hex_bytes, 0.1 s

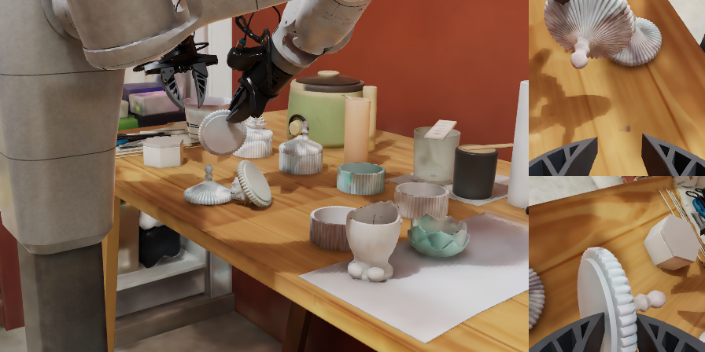R -51 237 1226, -58 70 42, 2 -51 86, 18. L -145 236 1346, 27 79 -56, -95 12 -29, 38. Camera 377, 0 27 96, 100 -1 0

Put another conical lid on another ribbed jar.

7E67D777772D7A366AFFF8C879E87288C99274197B
